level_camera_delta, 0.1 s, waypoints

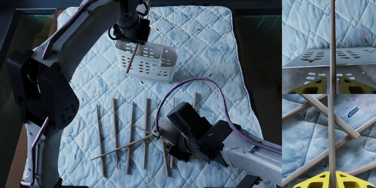R 84 679 158, -33 93 17, 46 0 89, 5. L -22 531 446, 15 94 30, 96 -7 -26, 13. Camera 698, -2 90 44, 100 2 0

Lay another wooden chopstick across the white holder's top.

R501501499500500499495 L500500500500500500498
